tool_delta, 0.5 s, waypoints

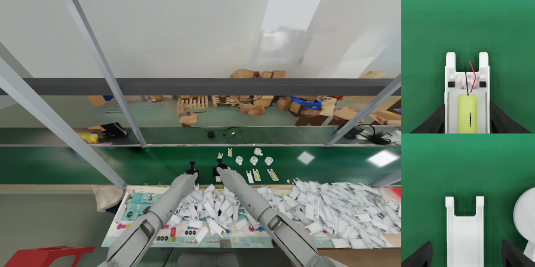R 152 886 483, 0 92 40, 100 1 -2, 59. L -65 901 477, -1 87 48, 100 0 2, 37. Base. Camera 927, 0 67 74, 100 0 0

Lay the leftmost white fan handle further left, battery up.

R505507508500499500501 L499494502501500500525 B500500500
